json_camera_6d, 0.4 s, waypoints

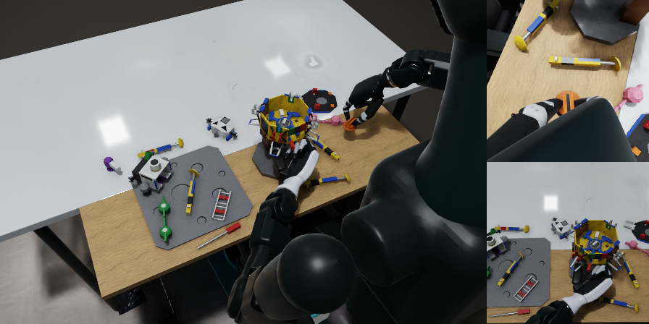R 309 -114 1148, -35 80 49, -68 -58 45, 12, tips -31 65 213, -23 95 206, -28 67 143, -46 80 131, -69 89 130. L 110 -68 1084, -25 -81 54, 94 -6 35, 42, tips 5 61 219, 0 122 214, 16 73 153, 34 84 140, 58 94 142. Camera 901, 0 -63 -78
{"right": {"position": [0.309, -0.114, 1.148], "rotation": [-0.646, 0.179, -0.742, -0.680, -0.577, 0.453], "gripper": 0.012, "thumb": [-0.031, 0.065, 0.213], "index": [-0.023, 0.095, 0.206], "middle": [-0.028, 0.067, 0.143], "ring": [-0.046, 0.080, 0.131], "little": [-0.069, 0.089, 0.130]}, "left": {"position": [0.110, -0.068, 1.084], "rotation": [0.253, -0.588, -0.768, 0.935, -0.055, 0.350], "gripper": 0.042, "thumb": [0.005, 0.061, 0.219], "index": [0.000, 0.122, 0.214], "middle": [0.016, 0.073, 0.153], "ring": [0.034, 0.084, 0.140], "little": [0.058, 0.094, 0.142]}}

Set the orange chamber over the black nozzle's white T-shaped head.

{"right": {"position": [0.223, -0.191, 1.023], "rotation": [-0.403, 0.270, -0.874, -0.866, -0.421, 0.269], "gripper": 0.000, "thumb": [-0.031, 0.065, 0.213], "index": [-0.023, 0.095, 0.206], "middle": [-0.028, 0.067, 0.143], "ring": [-0.046, 0.080, 0.131], "little": [-0.069, 0.089, 0.130]}, "left": {"position": [0.110, -0.068, 1.084], "rotation": [0.252, -0.588, -0.769, 0.936, -0.056, 0.349], "gripper": 0.000, "thumb": [0.005, 0.060, 0.219], "index": [0.000, 0.122, 0.214], "middle": [0.016, 0.073, 0.153], "ring": [0.034, 0.084, 0.140], "little": [0.058, 0.094, 0.142]}}
